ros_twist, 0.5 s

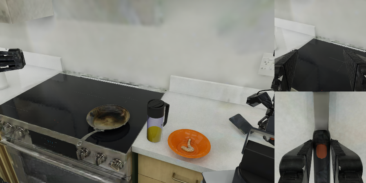R 343 -598 41, 7 -6 -100, 42 -90 8, 25. L 303 314 443, 100 6 -3, 6 -100 0, 66. Camera -289 3 627, 88 -8 -48, -9 -100 0

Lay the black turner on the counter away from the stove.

right_twist: {linear: {x: 0.000, y: 0.002, z: -0.009}, angular: {x: 0.00, y: 0.00, z: 0.00}}
right_gripper: {position: 0.000}
left_twist: {linear: {x: 0.000, y: 0.000, z: 0.000}, angular: {x: 0.00, y: 0.00, z: 0.00}}
left_gripper: {position: 0.066}
